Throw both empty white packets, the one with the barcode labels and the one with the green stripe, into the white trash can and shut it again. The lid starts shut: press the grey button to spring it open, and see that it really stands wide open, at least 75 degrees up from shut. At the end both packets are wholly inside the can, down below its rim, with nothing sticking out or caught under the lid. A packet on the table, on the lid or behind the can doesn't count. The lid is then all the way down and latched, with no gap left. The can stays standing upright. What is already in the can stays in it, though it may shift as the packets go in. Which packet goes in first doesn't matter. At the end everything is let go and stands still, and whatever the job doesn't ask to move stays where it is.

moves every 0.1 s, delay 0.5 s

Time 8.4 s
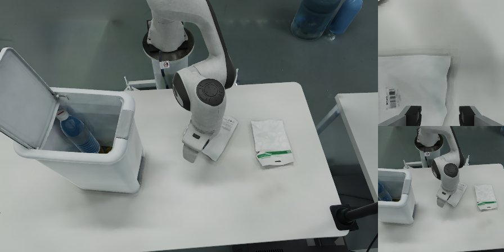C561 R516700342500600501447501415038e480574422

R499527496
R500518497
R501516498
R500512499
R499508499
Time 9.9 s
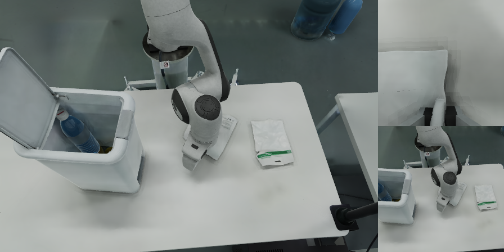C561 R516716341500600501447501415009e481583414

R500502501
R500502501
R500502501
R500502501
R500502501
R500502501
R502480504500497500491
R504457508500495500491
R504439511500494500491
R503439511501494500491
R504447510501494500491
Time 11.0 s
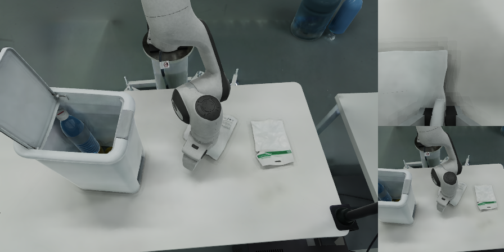C561 R516716341500600501447501415009e481580416

R504446509501494500491
R505443511501494500491
R505443512501494499491
R502445508500493499491
R500444506500493500491
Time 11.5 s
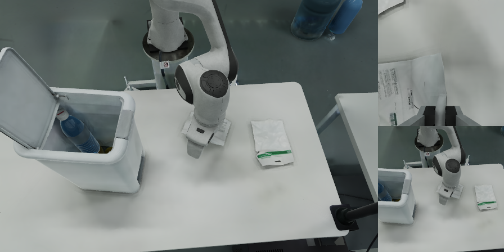C561 R518691345499600501456500410009e481568430

R495440501501493500491
R492437497501491500491
R489437493501491499491
R489438493501491499491
R490438493501491500491
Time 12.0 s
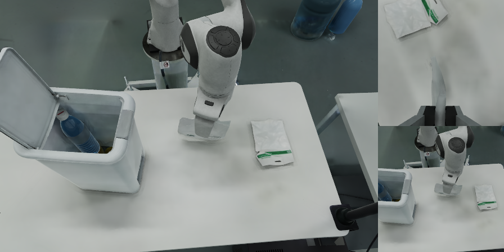C561 R520661349499600500468500405009e483558448

R490437493501491500491
R490437494501491500491
R490437494501491499491
R487438493500490500491
R486438492501490500491
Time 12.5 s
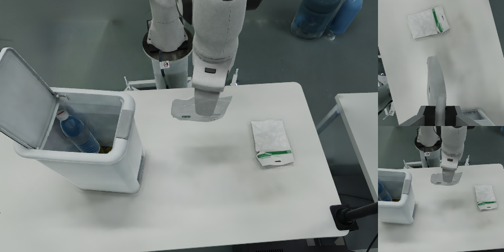C561 R515629345499600501484500401009e484554459

R476444489501490500491
R467448488501489500491
R454461487501488500491
R448470487501488500491
R442485486500490500491
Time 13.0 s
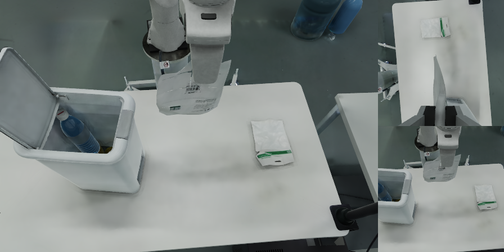C561 R509596341499600500502500400009e483554458

R441494487500490500491
R444499489500491500491
R447499489500492500491
R454499491500492500491
R460499492501493500491
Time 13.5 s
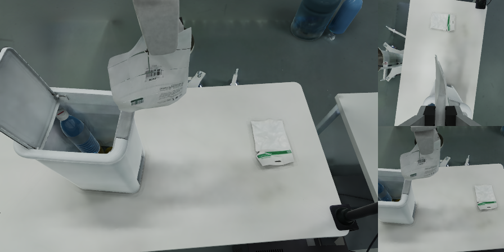C561 R484578334499600500522501402009e477557448

R470498494501495500491
R474497495500496500491
R483497497500497500491
R489498499500498500491
R497498500
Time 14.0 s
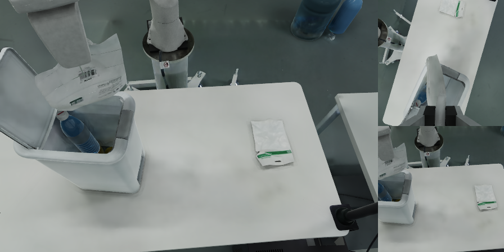C561 R456579328499600501536501407009e470561441

R499498501
R501497501
R501498501
R501498501
R500498501
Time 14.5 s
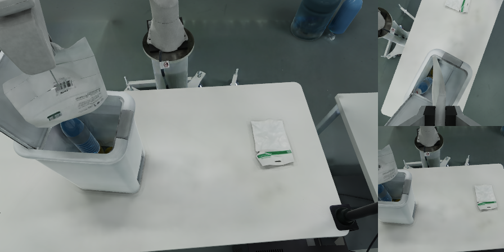C561 R447579326500600501540501408009e466565436

hold
hold
hold
hold
R500517500
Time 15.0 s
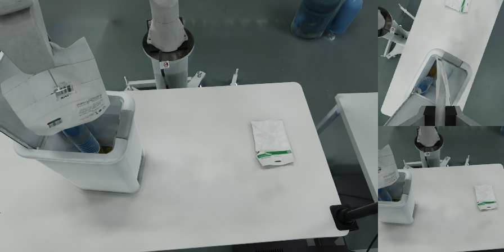C561 R448579327500600501540501408009e466565436

R500533499
R500545499
R499544500
R500542500499501500491
R500543499499502500491
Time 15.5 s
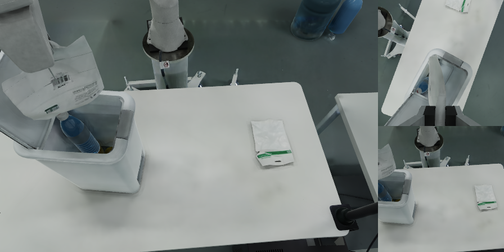C561 R447580327499600501540501409009e467564437

R500543498499504500491
R500543499499506500491
R500543499499506500491
R501543498499506500491
R500539498499506500491
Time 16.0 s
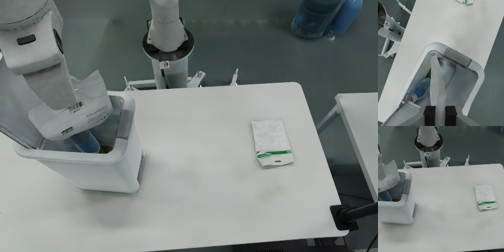C561 R447604326499600501539502408009e468561442

R500536497499505500491
R499529498499504500491
R500524498500503500491
R500516498
R500512498499502500491
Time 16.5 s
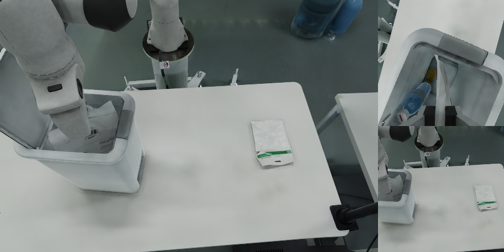C561 R447626325499600501529501404009e468561443

R499505499499502500523
R500502500500501500523
R501499500500500500520
hold
hold
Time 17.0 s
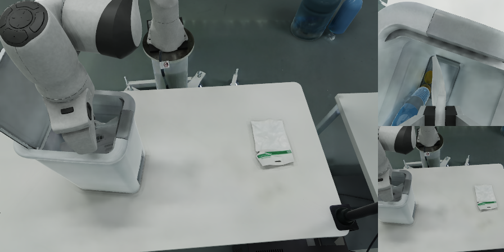C561 R447638324499600501525501403009e467562440

hold
hold
hold
hold
hold
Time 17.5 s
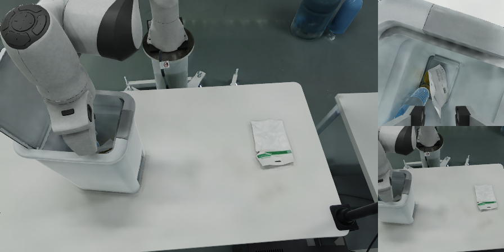C561 R447638324499600501525501403030e467562440

hold
hold
hold
R506483499
R512466499
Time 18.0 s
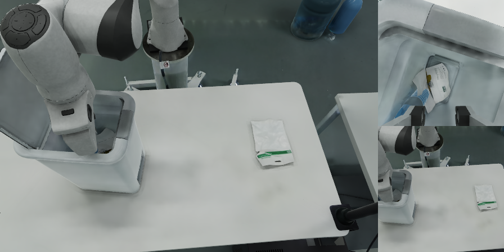C561 R447638324499600501524501403030e467561441

R523459503
R529467507
R540487512500501500500
R549496517
R557502523500501500505
R557502523500502499505
R556506522500501499506
R557510521
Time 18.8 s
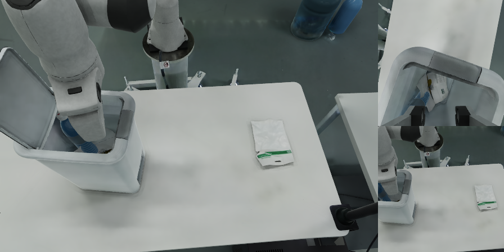C561 R459622327499600501524501403030e472558446

R557517520500501500500
R555521520499502500500
R551528518
R549532517500501499500
R547537515500502499500
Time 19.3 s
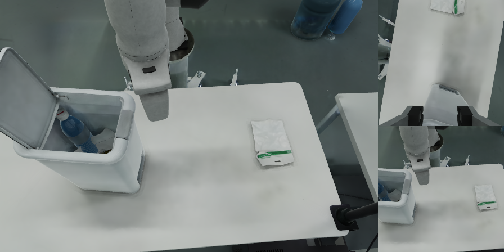C561 R490625339499600501523501403035e480555456

R546539513
R545542513
R545541513500501501500
R545541513
R545540513500501500500
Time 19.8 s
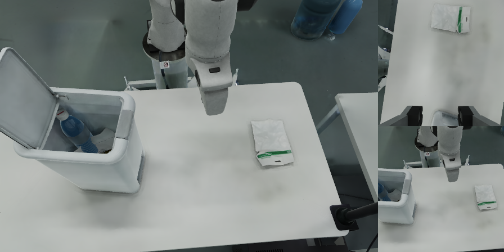C561 R518640349499600501520501402035e485554458

R545540513
R545541512499501500500
R545542512499502500500
R544543511
R541543509
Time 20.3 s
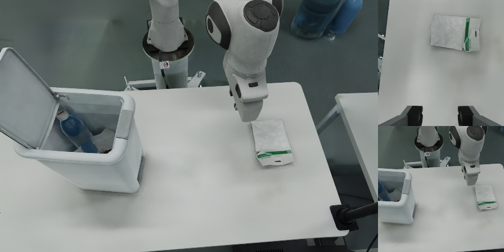C561 R542662357499600501518501402035e488558449

R540544509500501500500
R533539507
R526534505
R516523501499501501500
R511517501
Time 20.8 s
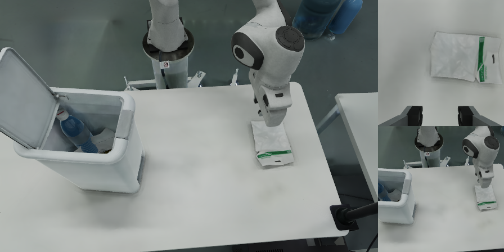C561 R565684365499600501517501401035e495566435

R506507499
R502502498
R500500497
hold
hold
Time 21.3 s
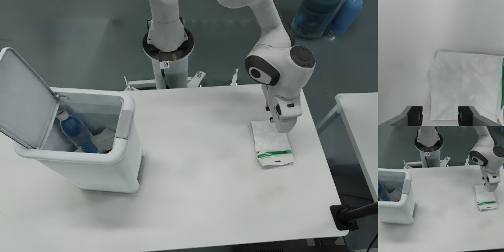C561 R577700369499600501515501401035e503576426

hold
R501513504
R501524509500501500500
R501530509
R500525505
R500518501
R501517500
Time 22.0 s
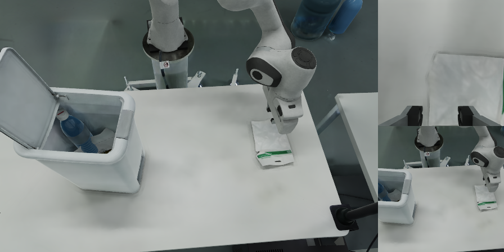C561 R577701369498600501515501401035e505578424

R501512500
R501507499
R501503499
R501505500
R500504500500500499464
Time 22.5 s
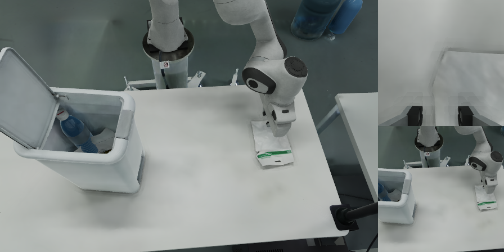C561 R578714373498600501515501401035e508583421

R500503500500500499464
R499504501501500500479
R499503500501500500491
R499503500501500500491
R499503500501500500491
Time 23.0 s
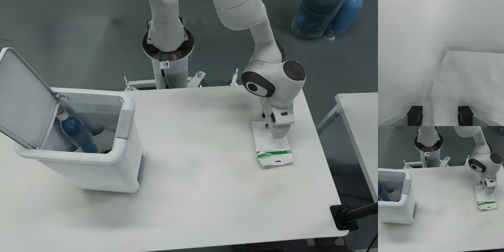C561 R578716372499600500515500401021e509585420

R499502500
R499502500
R499503500
R499503500
R499502500
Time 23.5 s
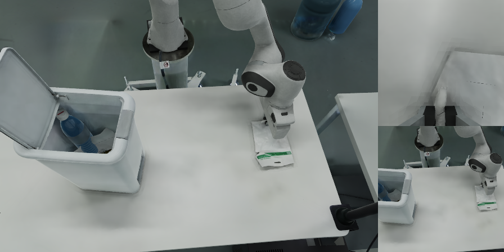C561 R578717372499600500515501401009e508583421

R499502500
R499502500
R499503500
R493481498
R487458496
R477439493
R474439495
R471447495
R470447493501499499491
R469444493
R470444493
R470446493501499500491
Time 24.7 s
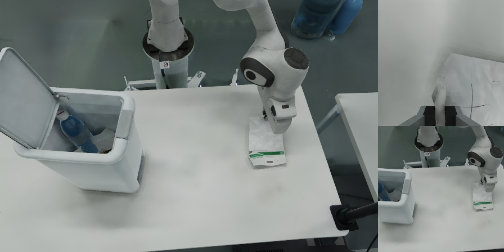C561 R570696369498600500515500401009e500573429

R470447493
R471446493501498499491
R471445493
R470445492
R470446491
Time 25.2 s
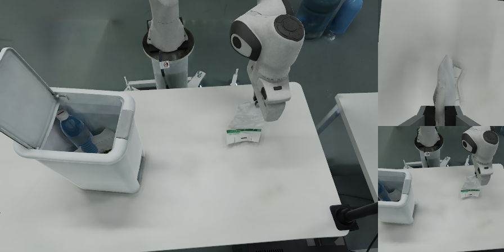C561 R554667363499600500516500401009e491559446

R472446491501499500491
R471446492
R471445492501499500491
R471446492501498499491
R471446491
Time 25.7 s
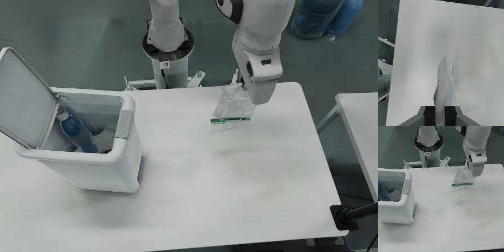C561 R538638358499600500518500402008e488554462

R471446491
R469447490500499500491
R467449489
R459456485501498500491
R454462483
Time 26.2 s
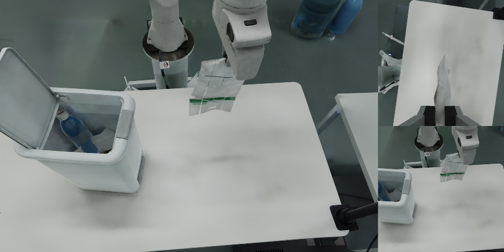C561 R522608353499600501520501402008e486553467

R449472481
R447479481
R443489480501498500491
R442496480
R445501481
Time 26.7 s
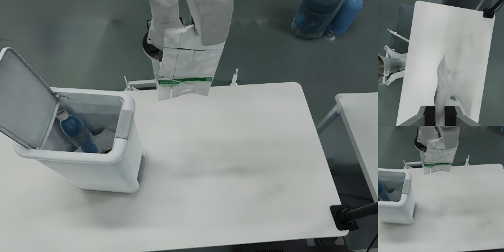C561 R502583346499600500522501402008e482553462

R448501482500498500491
R455500485
R461500486
R470500489
R475499491
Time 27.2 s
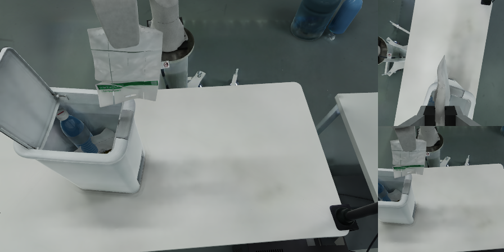C561 R471578336499600501523501403008e476557450

R483499494
R489499496
R496500498
hold
hold
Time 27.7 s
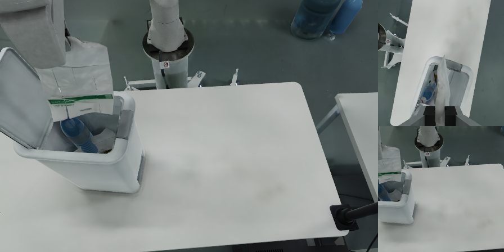C561 R451579329499600501524501403008e470561440

hold
R499515500
R498532499500499500491
R497545499
R497544500499499499491
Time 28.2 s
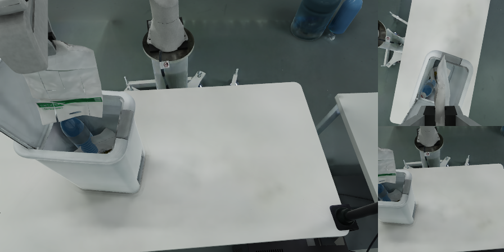C561 R448579328499600501524501403008e469563438

R497541501
R496542500
R496544499
R495543499
R495542500
R495541500
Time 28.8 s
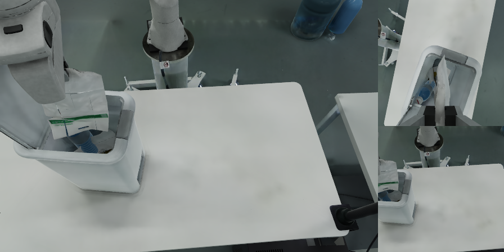C561 R447599327499600502526502403008e469560442

R496539499
R495536498
R496528499
R497524499
R498516499
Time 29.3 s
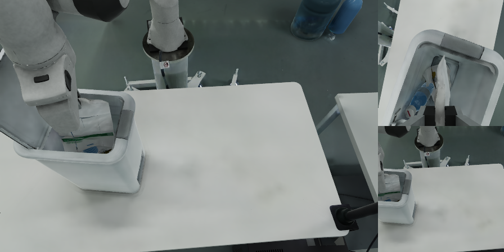C561 R444622327499600502526502403008e469560443

R498513499
R498505500499500500523
R499501501499500500523
R500499501499500500520
hold
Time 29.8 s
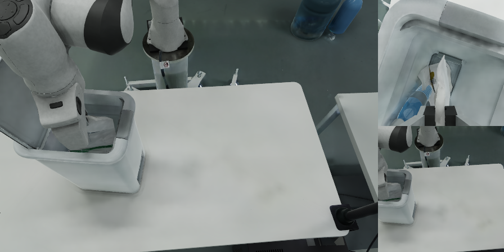C561 R443636326500600502526502403008e468561441

hold
hold
hold
hold
hold
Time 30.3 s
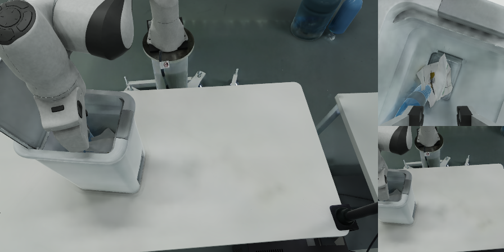C561 R442638326500600501526501403029e467562441

hold
hold
hold
hold
hold
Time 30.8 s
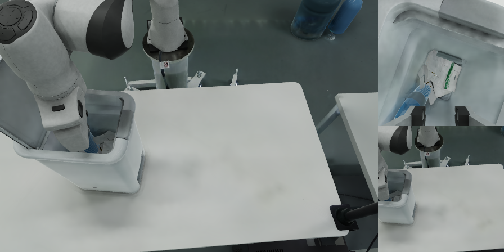C561 R442638326500600500526501403029e468561441

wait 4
R499482500500502502495
R498463501500504504495
R497441503501506506488
R497436503501507506500
R495437501501507506488
R494438501501508506500
R485446502501508506488
R476455503501508506500
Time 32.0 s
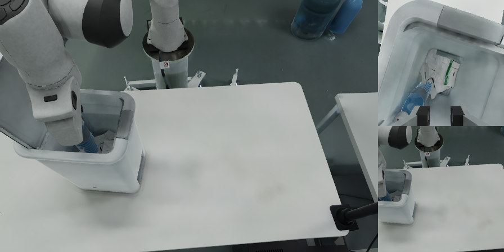C561 R442624327495600500521501402020e469560443

R458474503501508507500
R448483504500507507500
R442493505500507506500
R442498506500507505500
R457508503500505505500
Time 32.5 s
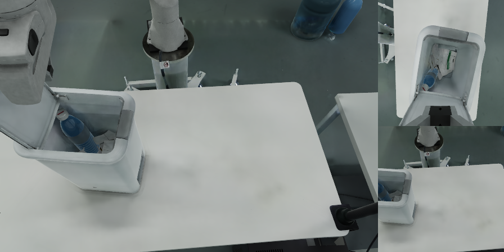C561 R435593328485599501507502400000e469560443

R471514501500503504500
R491524500
R500530500
R516524498
R526511496
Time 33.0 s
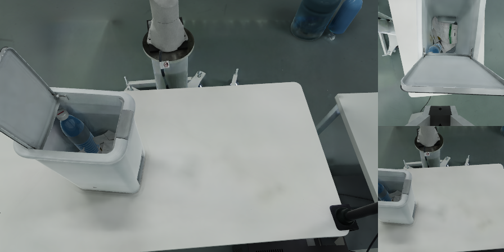C561 R407590331475597503494501400000e464563440

R536499496
R538499497
R541504497
R544507498
R543514498
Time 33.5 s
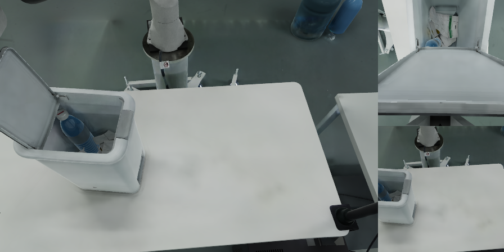C561 R411601330474596503493501400000e465562441

R540518498
R535526498
R533530499
R527531499
R521530499
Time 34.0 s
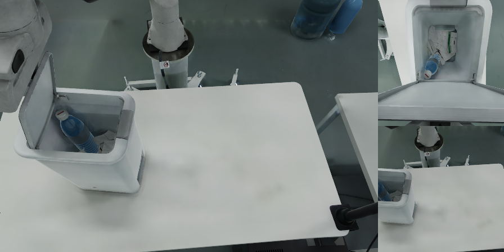C561 R434603328474596503493501400000e470559444

R513526499
R510524499
R506520499
R504518498
R502516498
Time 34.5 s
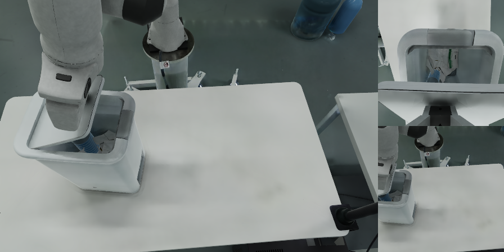C561 R450619328474596503493502400000e474558446

R502516499
R502516499
R501515499
R500512499
R500511499
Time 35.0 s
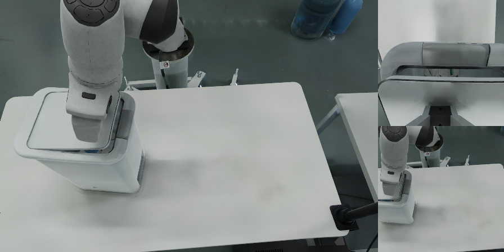C561 R454628328474596503493501400000e475559445

R500511499
R500512499
R500509499
R500507499
R500507499
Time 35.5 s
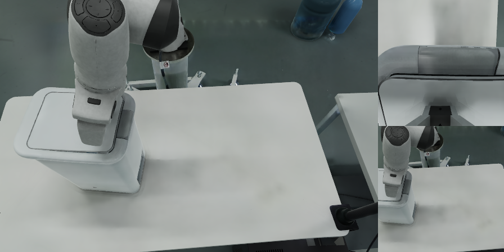C561 R454632328474596503493501400000e475559445

R500507499
R500507499
R500507499
R500507499
R500507499
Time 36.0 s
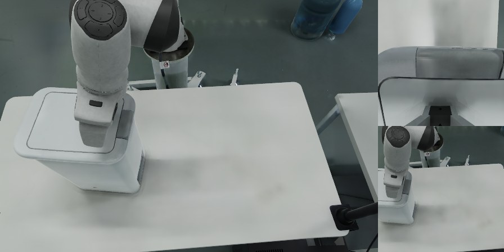C561 R454633328473596503493501400000e475559445

R502487499500500500519
R504466499500500500519
R512452499500500500540
R519453500501501500540
R518473498501501500540
R511482497501501500526
R503493498501500500510
R501498499
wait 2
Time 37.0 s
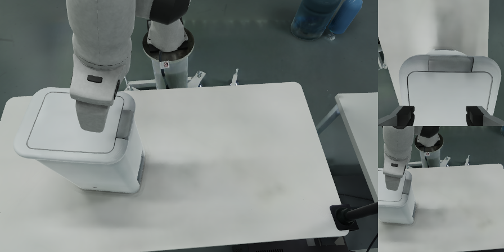C561 R461614327474596502493500400067e476558447

hold
hold
hold
hold
hold
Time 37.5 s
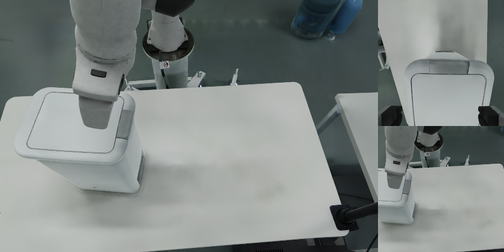C561 R462613327474596503493501400076e477558446

hold
hold
hold
hold
hold
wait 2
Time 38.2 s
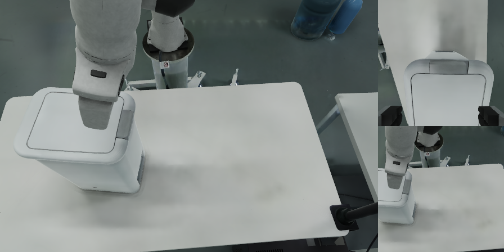C561 R462613327474596503493501400076e477558446

done
